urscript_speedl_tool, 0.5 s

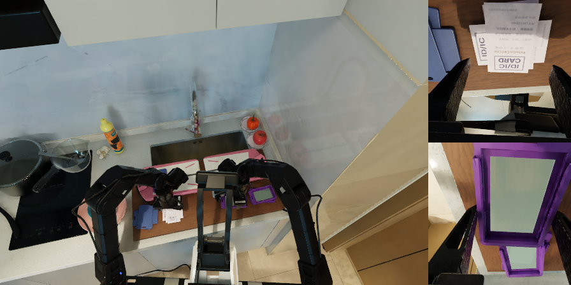R 111 1004 412, 0 100 0, -6 0 100, 66. L -168 1002 364, 1 100 -1, 100 0 5, 71. Camera 1071, 1 82 57, 100 -1 0

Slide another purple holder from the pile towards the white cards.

speedl(in_tool([0.099, -0.018, 0.018, 0.01, 0.00, -0.16]), a=5) # right
rq_move(111) # right
speedl(in_tool([0.000, 0.000, 0.000, 0.00, 0.00, 0.00]), a=5) # left
rq_move(63) # left
